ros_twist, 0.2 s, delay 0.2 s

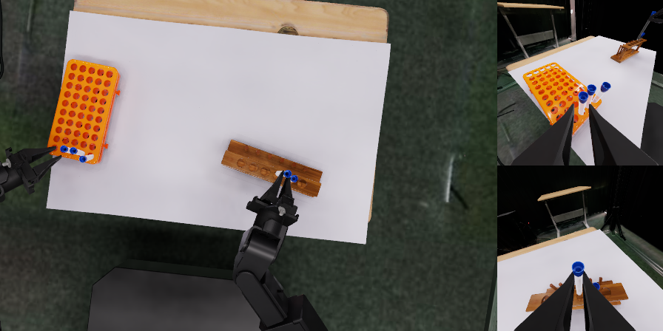R 500 -200 182, 91 -22 -35, -29 -94 -16, 12. L 492 325 109, 57 -72 -39, -77 -64 5, 21. Camera 469 -128 1507, 4 1 -100, 12 -99 0

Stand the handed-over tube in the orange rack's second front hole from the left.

right_twist: {linear: {x: -0.006, y: 0.154, z: 0.011}, angular: {x: -0.11, y: -0.01, z: 0.76}}
right_gripper: {position: 0.006}
left_twist: {linear: {x: -0.017, y: -0.119, z: 0.082}, angular: {x: -0.01, y: -0.05, z: -0.04}}
left_gripper: {position: 0.028}
